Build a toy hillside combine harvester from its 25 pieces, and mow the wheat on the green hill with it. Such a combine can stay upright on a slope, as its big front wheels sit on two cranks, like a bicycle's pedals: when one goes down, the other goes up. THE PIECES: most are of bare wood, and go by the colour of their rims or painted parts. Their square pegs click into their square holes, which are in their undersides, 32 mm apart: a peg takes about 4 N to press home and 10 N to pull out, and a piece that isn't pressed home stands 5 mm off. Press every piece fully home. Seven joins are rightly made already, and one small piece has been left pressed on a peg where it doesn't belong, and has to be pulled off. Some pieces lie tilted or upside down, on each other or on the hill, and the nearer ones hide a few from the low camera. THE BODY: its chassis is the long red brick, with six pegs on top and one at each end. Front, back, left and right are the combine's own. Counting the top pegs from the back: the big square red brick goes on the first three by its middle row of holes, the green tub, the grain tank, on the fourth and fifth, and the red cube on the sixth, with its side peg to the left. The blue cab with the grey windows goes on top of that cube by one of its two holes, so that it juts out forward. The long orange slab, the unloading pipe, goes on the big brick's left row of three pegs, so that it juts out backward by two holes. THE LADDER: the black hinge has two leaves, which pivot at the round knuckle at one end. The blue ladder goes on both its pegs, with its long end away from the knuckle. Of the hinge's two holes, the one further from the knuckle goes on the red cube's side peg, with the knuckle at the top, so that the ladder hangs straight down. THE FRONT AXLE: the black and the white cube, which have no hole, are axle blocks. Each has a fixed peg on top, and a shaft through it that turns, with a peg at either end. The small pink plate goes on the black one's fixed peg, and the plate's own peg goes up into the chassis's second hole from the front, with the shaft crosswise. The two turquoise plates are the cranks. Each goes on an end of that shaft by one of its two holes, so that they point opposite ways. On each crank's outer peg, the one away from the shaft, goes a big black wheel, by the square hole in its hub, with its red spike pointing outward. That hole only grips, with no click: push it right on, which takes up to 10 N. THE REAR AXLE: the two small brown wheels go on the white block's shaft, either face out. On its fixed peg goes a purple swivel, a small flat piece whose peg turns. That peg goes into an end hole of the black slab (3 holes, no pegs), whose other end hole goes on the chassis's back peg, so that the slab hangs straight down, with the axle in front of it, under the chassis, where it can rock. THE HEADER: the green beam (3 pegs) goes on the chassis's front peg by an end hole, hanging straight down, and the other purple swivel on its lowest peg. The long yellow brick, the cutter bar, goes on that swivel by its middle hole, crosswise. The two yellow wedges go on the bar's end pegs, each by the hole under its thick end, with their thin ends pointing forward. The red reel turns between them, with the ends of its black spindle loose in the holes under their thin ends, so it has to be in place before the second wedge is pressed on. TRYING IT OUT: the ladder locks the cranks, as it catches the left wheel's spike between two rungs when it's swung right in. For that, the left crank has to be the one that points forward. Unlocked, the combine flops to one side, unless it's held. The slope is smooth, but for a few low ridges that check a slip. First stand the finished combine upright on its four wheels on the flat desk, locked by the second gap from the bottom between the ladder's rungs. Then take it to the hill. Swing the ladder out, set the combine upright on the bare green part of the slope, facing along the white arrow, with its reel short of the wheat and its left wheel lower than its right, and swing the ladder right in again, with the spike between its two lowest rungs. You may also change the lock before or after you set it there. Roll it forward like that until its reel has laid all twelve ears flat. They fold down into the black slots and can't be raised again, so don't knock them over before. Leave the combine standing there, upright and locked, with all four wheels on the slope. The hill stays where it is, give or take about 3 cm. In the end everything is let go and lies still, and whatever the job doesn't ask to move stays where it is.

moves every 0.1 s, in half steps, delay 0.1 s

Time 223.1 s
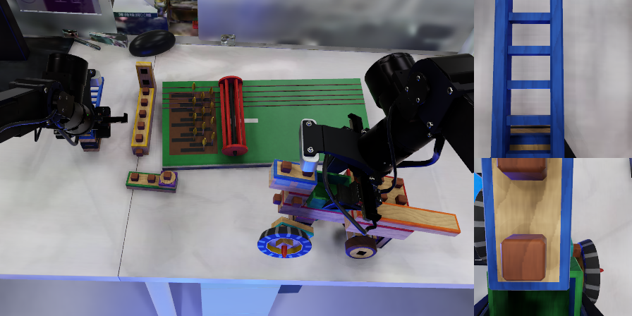C556 R543633329459591497505505600052 L438672384499587550600498506031

L500498502500500500470
L500500500500500500470
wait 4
R502508500502500496490
R502516498503500490490
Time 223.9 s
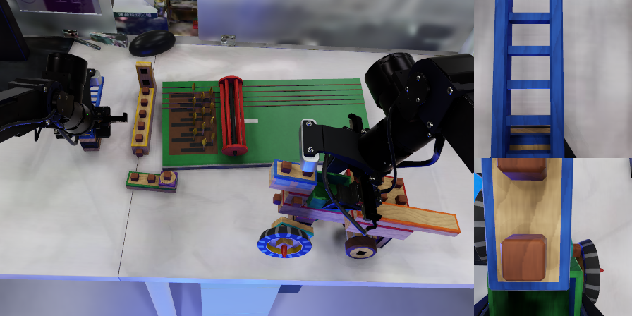C556 R543633329459591497505505600052 L438672384499587550600498506031

R502526498505500484490
R506526502507500480490
R508522505507500482490
R510514505507502486490
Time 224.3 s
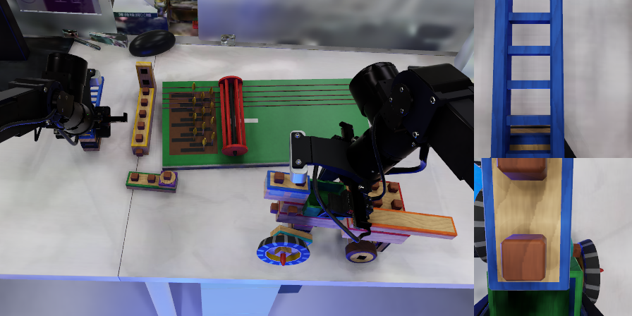C556 R542637327466594497504504600052 L438672384499587550600498506031

R510514505505502490490
R510514503503502490490
R510516505505500492490
R508512503503500492490
